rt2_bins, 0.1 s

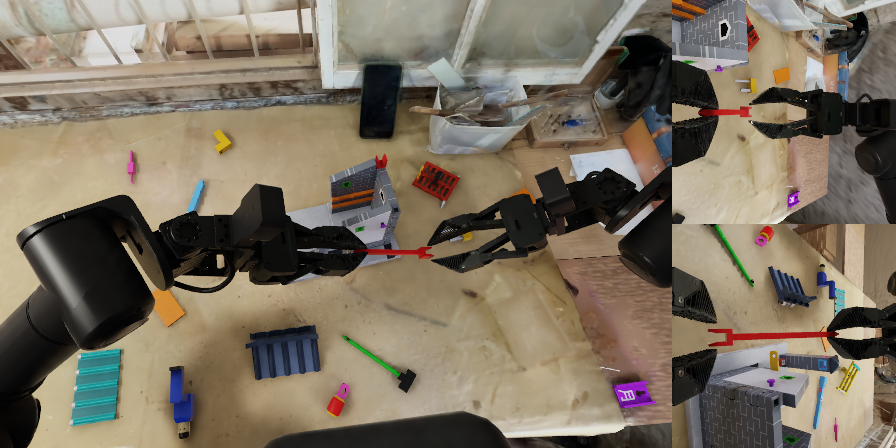R 364 -167 118, -7 85 -52, 100 9 0, 26. L 350 -32 187, 10 -86 -49, -99 -10 -2, 7. Camera 164 16 718, 40 -3 -91, -7 -100 0

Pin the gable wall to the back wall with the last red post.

0 128 124 131 128 128 128 182 128 128 128 128 128 128 255
